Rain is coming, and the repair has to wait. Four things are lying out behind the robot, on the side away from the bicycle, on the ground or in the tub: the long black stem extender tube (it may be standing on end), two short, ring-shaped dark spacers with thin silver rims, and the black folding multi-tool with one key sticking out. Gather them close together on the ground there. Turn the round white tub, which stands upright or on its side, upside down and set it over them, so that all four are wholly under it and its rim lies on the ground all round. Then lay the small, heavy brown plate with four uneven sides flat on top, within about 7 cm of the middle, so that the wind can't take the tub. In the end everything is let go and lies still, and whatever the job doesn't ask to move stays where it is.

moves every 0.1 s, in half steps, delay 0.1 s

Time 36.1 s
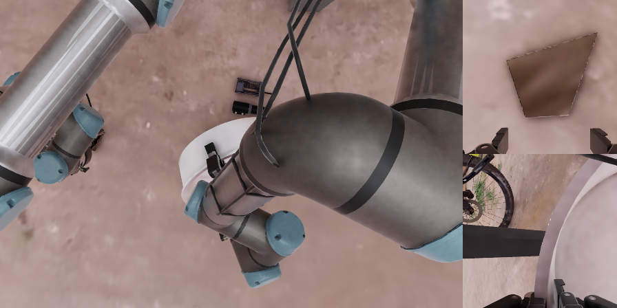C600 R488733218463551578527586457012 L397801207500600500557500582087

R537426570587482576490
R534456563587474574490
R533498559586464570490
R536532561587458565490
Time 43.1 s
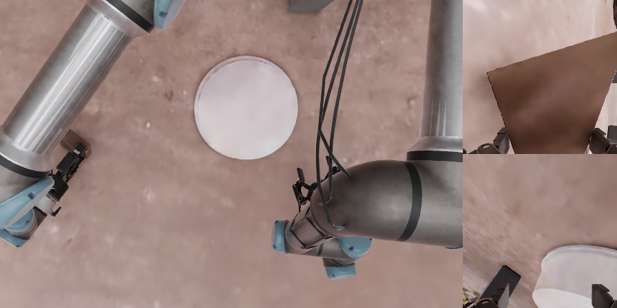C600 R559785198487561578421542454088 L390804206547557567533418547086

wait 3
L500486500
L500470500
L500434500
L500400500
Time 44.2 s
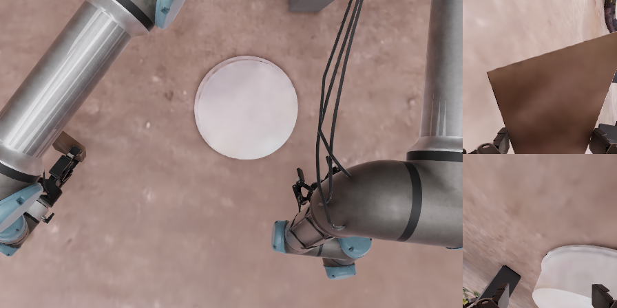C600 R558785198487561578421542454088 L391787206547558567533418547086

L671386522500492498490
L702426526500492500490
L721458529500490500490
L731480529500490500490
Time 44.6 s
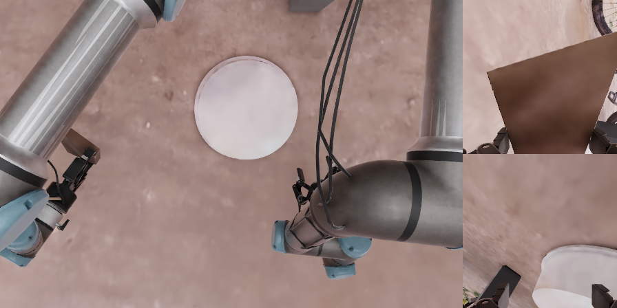C600 R558785198487561578421542454088 L410772208545557568532418548086

L735490530500490500490
L737496530500490500490
L740500531500490500490
L740500531500490500490
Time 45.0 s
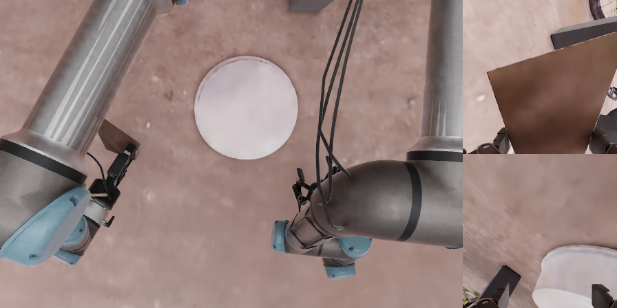C600 R558785198487561578421542454088 L438770211542558570530418549086

L740502531500490500490
L740502531502490500490
L740502531502490500490
L740502531502490500490
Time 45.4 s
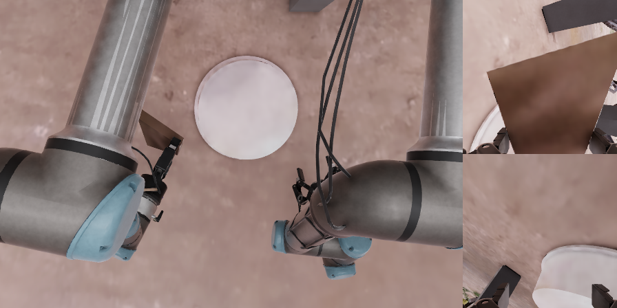C600 R558785198487561578421542454088 L467771214539558572528418551086

L740504531500490498490
L740506533500490498490
L729532531500492498490
L719558529500492500490
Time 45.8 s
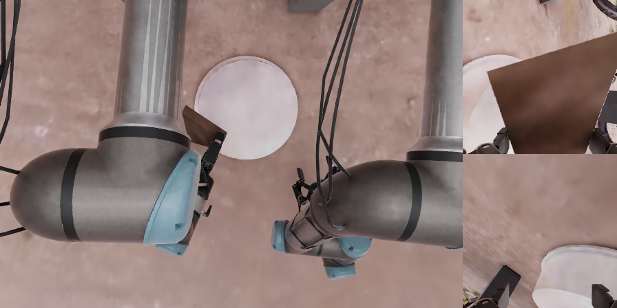C600 R558785198487561578421542454088 L495771218536558574525418552086

L666570531481494510490
L616576532462496517490
L571568530444498527490
L542558531432500531490
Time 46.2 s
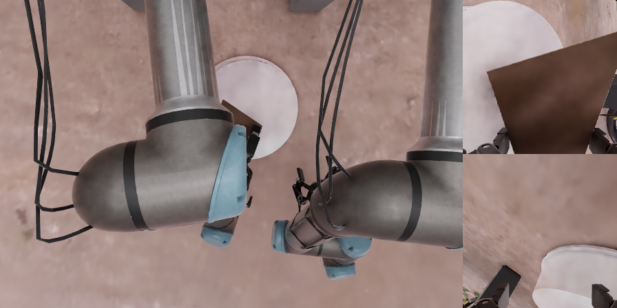C600 R558785198487561578421542454088 L517779221531564571526423558086

L525548524423500534490
L516544519421500535490
L511542516419500535490
L508542511417500534490
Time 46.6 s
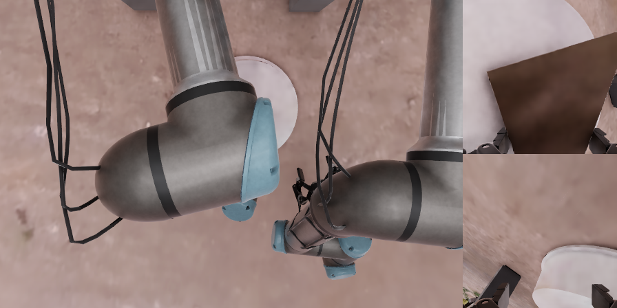C600 R558785198487561578421542454088 L521786225520585548535448578086

L505538507421500533490
L503536504426500530490
L501530504440502525490
L500524502453502519490
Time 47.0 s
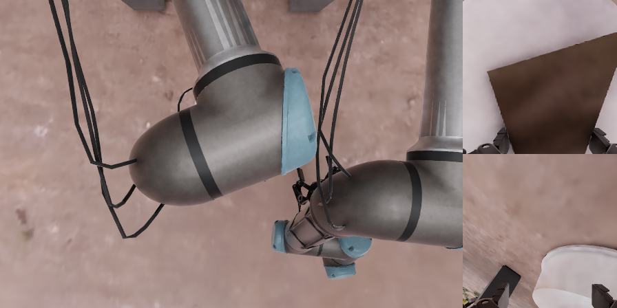C600 R558785198487561578421542454088 L521791225507598517540482590086

L500516502468502512490
L500510502481500508490
L498506502491500504490
L498504502
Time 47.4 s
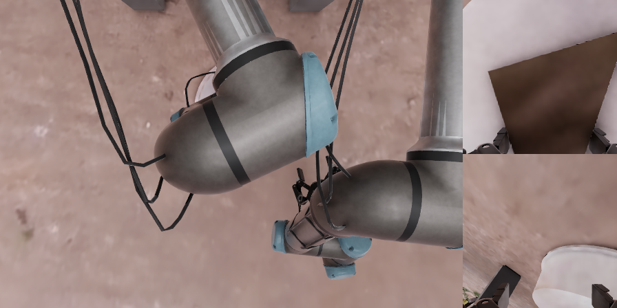C600 R558785198487561578421542454088 L522793225501600501541499591086

L498504502
L498504502
L498504502
L498504502
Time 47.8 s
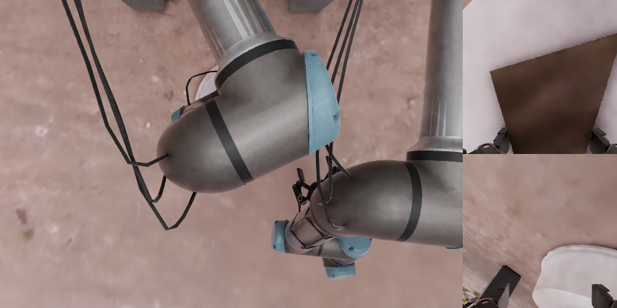C600 R558785198487561578421542454088 L521793225500600500541500591085

hold
hold
hold
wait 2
L502498500500500500514
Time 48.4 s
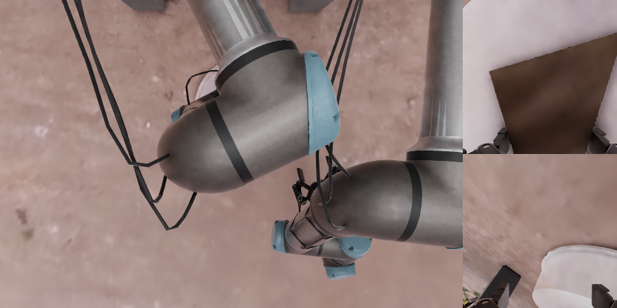C600 R558785198487561578421542454088 L521793226500600500541500591085

L502496498
L513488494
L524480487
L524432487
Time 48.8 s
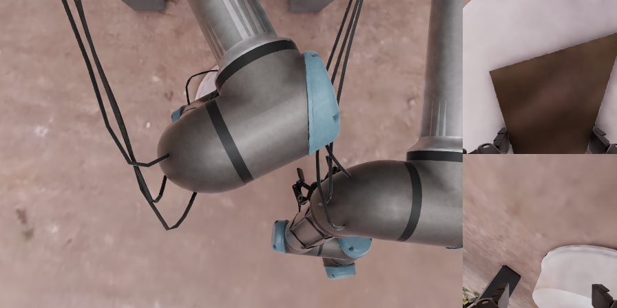C600 R558785198487561578421542454088 L521793226500600500541500591087

L521388490
L513348494
L506322499
L504340499
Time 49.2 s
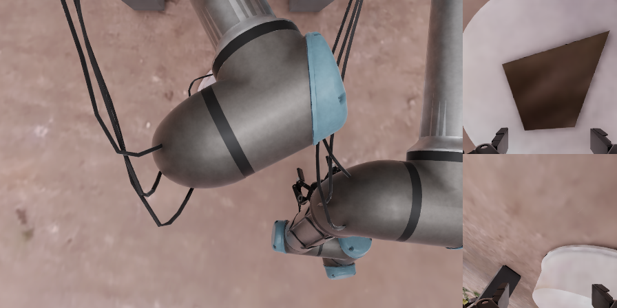C600 R558785198487561578421542454088 L524782224500600500541500591088

L500364502
L500408502
L500444502
L500470502
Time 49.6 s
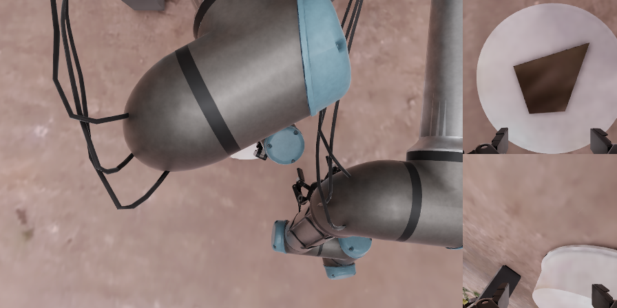C600 R558785198487561578421542454088 L524765224500600500541500591088

L500486502
L500492502
hold
hold
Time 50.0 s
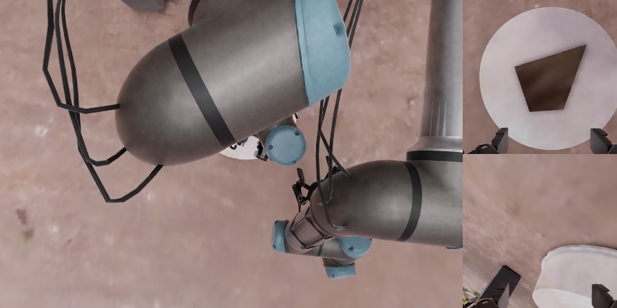C600 R558785198487561578421542454088 L524762224500600500541500591088

hold
hold
hold
hold
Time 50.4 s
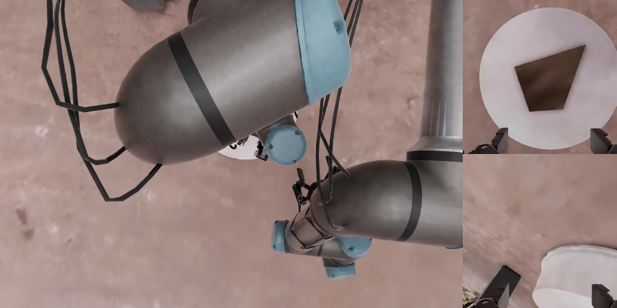C600 R558785198487561578421542454088 L524762224500600500541500591088

hold
hold
hold
hold
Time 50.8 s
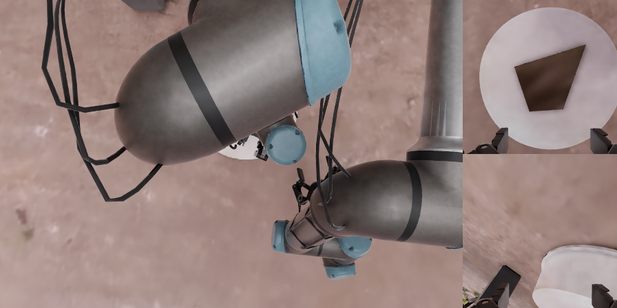C600 R558785198487561578421542454088 L524762224500600500541500591088

hold
hold
hold
hold
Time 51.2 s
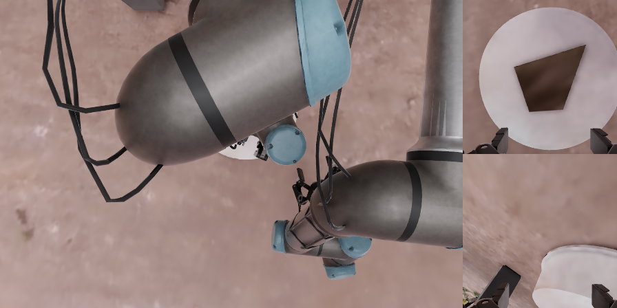C600 R558785198487561578421542454088 L524762224500600500541500591088

done
